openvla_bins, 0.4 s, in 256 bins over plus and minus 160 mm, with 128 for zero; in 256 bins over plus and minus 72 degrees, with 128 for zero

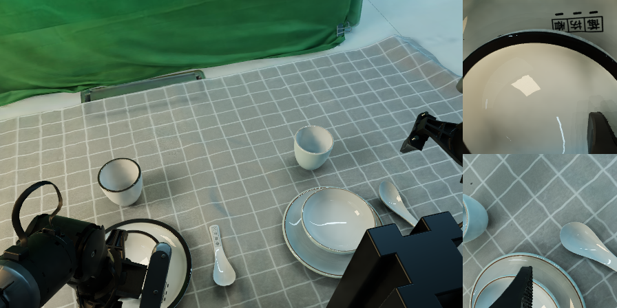R 322 9 636, -10 26 96, 88 47 -3, 98. L -170 209 609, 0 52 86, -17 84 -51, 27. Camera 661, 0 -63 -77

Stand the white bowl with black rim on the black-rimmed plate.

128 128 128 128 128 128 255 123 107 97 130 127 126 72
